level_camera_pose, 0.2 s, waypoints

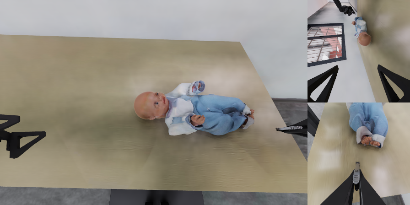R 480 406 123, -71 69 14, 18 -1 98, 9. L -298 275 84, 87 22 43, -23 97 -5, 99. Base. Camera 465, 1 87 50, 100 -1 0
R620601281429569514518499598009 L426569271587522543477597495099 B500500500

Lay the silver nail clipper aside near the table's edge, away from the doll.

R623603282430571514518498598004
